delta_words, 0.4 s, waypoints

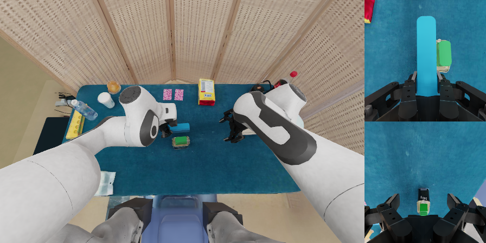R 202 645 213, -40 91 -5, 12 0 -99, 83. L -57 664 228, 27 96 1, 9 -1 -100, 29. Camera 853, 1 93 37, 100 -1 0

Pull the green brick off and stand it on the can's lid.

R left 1 tipaway 0 L right 17 down 4 near 39 tipaway 1 ccw 2 close 29
